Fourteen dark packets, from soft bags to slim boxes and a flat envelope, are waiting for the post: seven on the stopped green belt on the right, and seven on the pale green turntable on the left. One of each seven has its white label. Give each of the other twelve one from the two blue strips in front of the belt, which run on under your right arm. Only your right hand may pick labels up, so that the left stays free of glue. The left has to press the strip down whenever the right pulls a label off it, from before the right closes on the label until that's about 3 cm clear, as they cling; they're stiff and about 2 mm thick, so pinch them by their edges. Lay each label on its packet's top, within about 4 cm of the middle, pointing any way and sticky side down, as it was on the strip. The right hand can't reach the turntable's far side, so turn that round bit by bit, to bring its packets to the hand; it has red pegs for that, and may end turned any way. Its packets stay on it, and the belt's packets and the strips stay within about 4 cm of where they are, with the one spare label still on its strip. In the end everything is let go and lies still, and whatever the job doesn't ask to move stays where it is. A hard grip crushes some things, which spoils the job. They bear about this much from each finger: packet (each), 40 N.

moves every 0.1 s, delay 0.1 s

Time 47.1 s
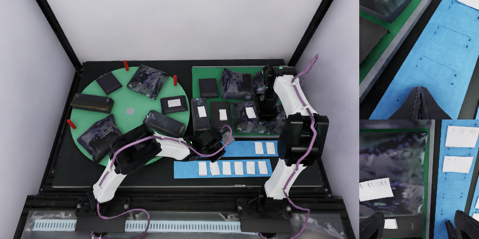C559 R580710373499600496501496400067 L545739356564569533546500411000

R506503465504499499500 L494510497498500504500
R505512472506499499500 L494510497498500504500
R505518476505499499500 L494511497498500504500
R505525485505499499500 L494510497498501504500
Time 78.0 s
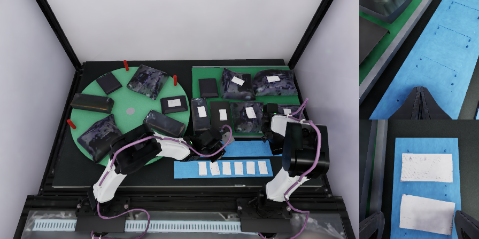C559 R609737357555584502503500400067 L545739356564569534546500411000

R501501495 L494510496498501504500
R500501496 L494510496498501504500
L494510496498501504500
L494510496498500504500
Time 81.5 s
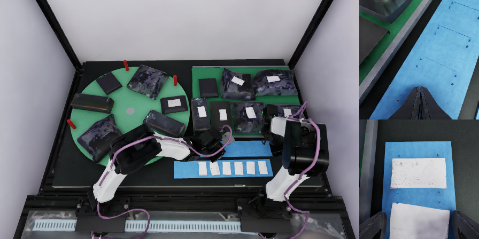C559 R610739355557582500501499400059 L545739356564569534546500411000

R497504498498499503495 L494510496498500504500
R497504497498499503495 L494510496498501504500
R497504497498499503500 L494511496498501504500
R499501499498500503506 L494511496498501504500
R502499500498499503500 L494510496498500504500
R502496500498499503500 L494510496498500504500
R502493500 L493510496498500504500
R501479500 L493511496498501504500
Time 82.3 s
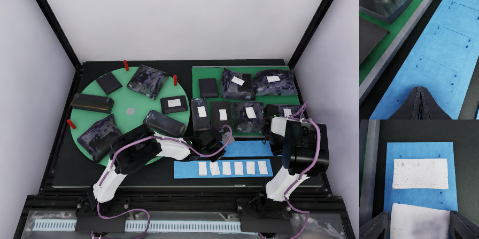C559 R611739356557582500502499400056 L545739356564569534546500411000

R501465501 L493510496498501504500
R501466500 L494510496498500504500
R501469503 L493510496498500504500
R500479503 L493510496498500504500
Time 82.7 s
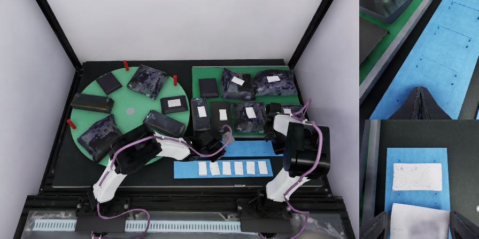C559 R611736355555583498501496400056 L545739356564569534546500411000

R500485502 L494510496498501504500
R500486505 L494510496498501504500
R501485506503500499500 L494510496498500504500
R501486507504500499500 L494509496498500504500
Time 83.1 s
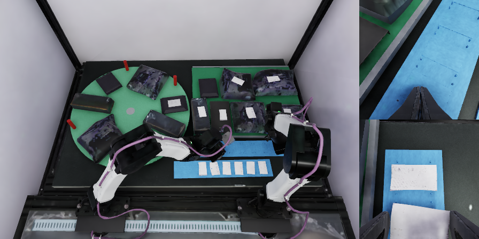C559 R611733354555584497501495400056 L545739356564569534546500411000

R501489506504500499500 L494510496498500504500
R500495503 L494510497498500504500
L494509497498501504500
L494509497498501504500
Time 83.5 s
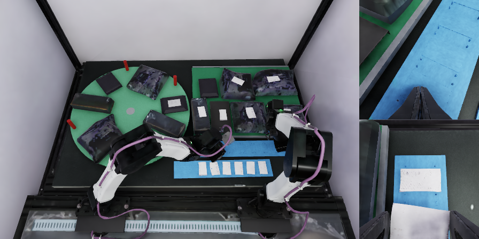C559 R611730356555583500502499400056 L545739356564569534546500411000

L494509496498500504500
L494509496498500504500
R498487503499498500500 L494509496498500504500
R495472505499496500500 L494510497498500504500
R493458508500495500500 L494509497498501504500
R494465505500495500500 L494509497498501504500
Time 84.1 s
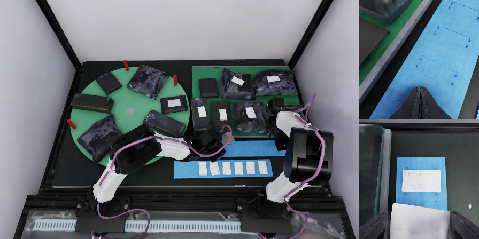C559 R611726357555583500502499400056 L545739356564569534546500411000

R485471508498492500500 L494509496498500504500
R478479512496488500500 L494509496498500504500
R473478519496485500500 L494509497498500504500
R470483526497484500500 L494506497498501504500
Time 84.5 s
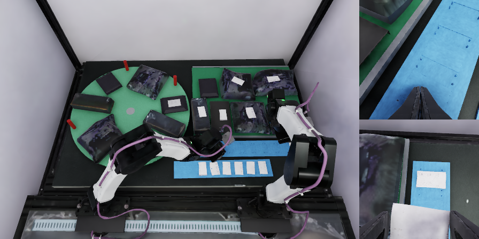C559 R607716361555583506509501400056 L545739356564569534546500411000

R468490528497483500500 L495502497498501504500
R466499530496483500500 L496499497498500504500
R475504521495487500500 L496499497498500504500
R475505523496487500500 L495493497498500504500
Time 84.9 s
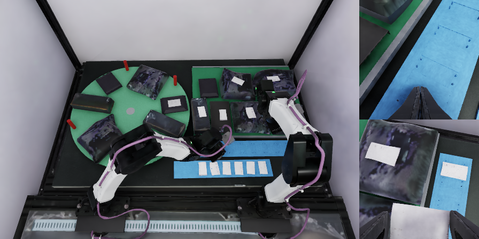C559 R598711370554583515525501403056 L545739356564569534546500411000

R473504526497487500500 L494487497498501504500
R467504533498484500500 L494482497498501504500
R471505528498486500500 L494481496498500503500
R471505528499486500500 L494468497
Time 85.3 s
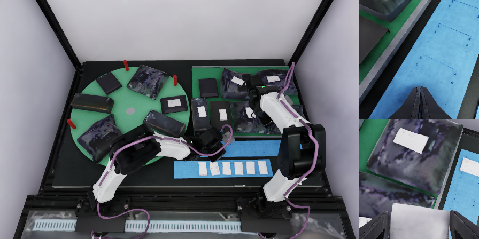C559 R591711378553583520537499407056 L545739355563571533546500411000

R470505531500486500500 L497456498
R465504538501483501500 L498443499
R469505533501486501500 L504441502502501496500
R469505533501486501500 L501436500504501493500
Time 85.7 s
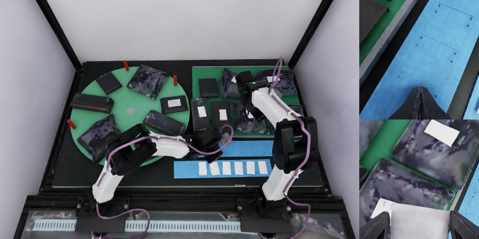C559 R583711386550583526549497413056 L539739353555578529546500411000

R468504535500485501500 L499431498506501489500
R463504540501483501500 L494426496507500486500
R468505533501485501500 L497431497507500485500
R468505532501485501500 L494441496507500486500
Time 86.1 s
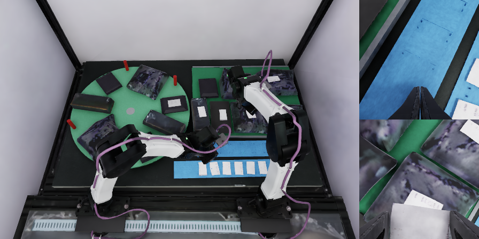C559 R576711394547583531559497419056 L534735350552581527546500411000

R467505533500484501500 L490449493507501486500
R462504540501483501500 L483454489506501487500
R468505532501486501500 L494451495507501485500
R467506530501485501500 L498446497508501483500
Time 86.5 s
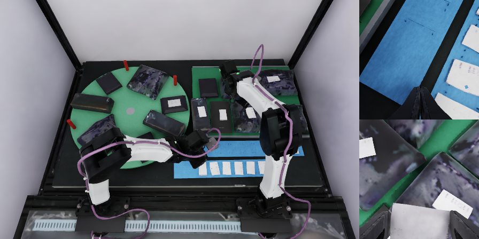C559 R567711404542583537570497429056 L522732344550583526546500411000

R466505531500484501500 L495449495508501483500
R464504536501484502500 L488454491508501484500
R460505539501482502500 L488456491508501484500
R459508536500481501500 L492458493508501483500
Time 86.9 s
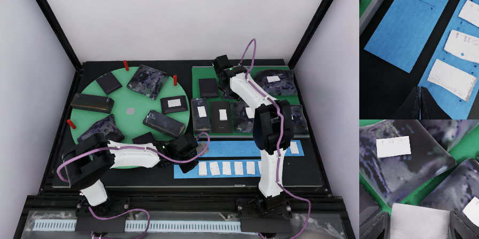C559 R559711413536583543579498438056 L512731339550583526546500411000

R458508537500481501500 L492462493508501483500
R465508530500484501500 L499462497508501483500
R465513528500484501500 L502468498508501483500
R466519527499483501500 L504473499508501483500
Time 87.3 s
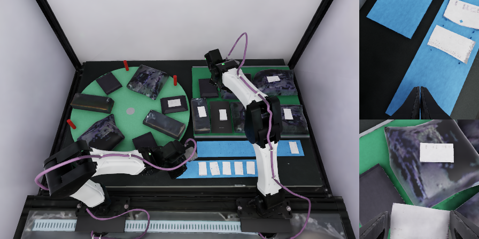C559 R549712423529583548587498450056 L502732334550582527546500411000

R462522532500482501500 L499481496508501483500
R466521527500485501500 L504477499508501484500
R467526524500485501500 L516468505508501482500
R468530524501485501500 L527459512509501481500
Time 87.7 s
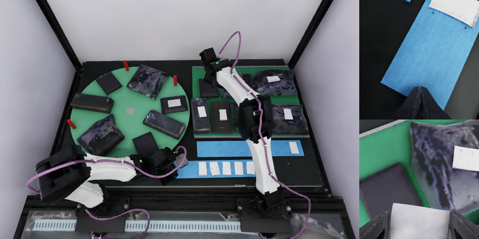C559 R543716430524584550592497461056 L494737330549583526546500411000

R469529525502486502500 L529459513509501482500
R475531520502489502500 L527461511508501483500
R480530513502493502500 L526462510508501484500
R484523509502495502500 L525462510507501484500
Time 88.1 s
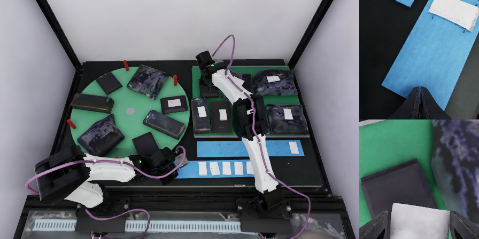C559 R538726434519585550596496471057 L495736330551582527546500411000

R486521507502496502500 L523465509507501485500
R488520505501497502500 L519471508505501488500
R488519503500497502500 L514481505504501492500
R489516502500497502500 L509490503502500496500
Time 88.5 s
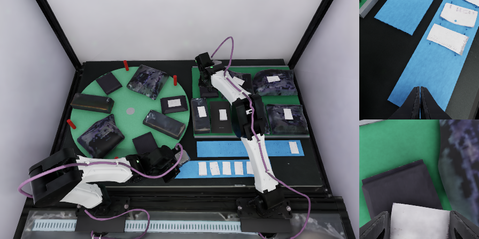C559 R537728436518584551596496472057 L498730332559575531546500411000

R489513502501497502500 L506494502
R489512503501497502500 L504497501
R489512503501497502500
R490509503501498502500 L500502499
